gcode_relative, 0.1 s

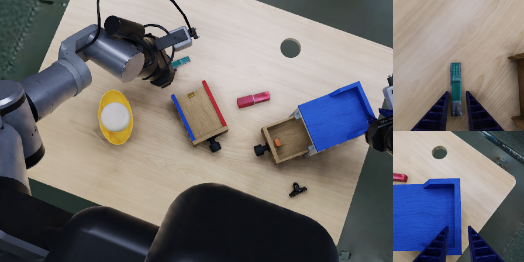R 441 -247 167, 44 38 -81, 66 -75 0, 27. L 433 202 15, 33 -34 -88, -71 -70 0, 25. Camera 118 24 1226, 15 6 -99, 35 -94 0

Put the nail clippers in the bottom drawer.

T1 G91 G1 X0.0 Y0.0 Z0.0 A0.0 B0.0 C0.0 S28.3
T2 G91 G1 X0.1 Y-0.1 Z0.5 A0.0 B0.0 C0.0 S17.8
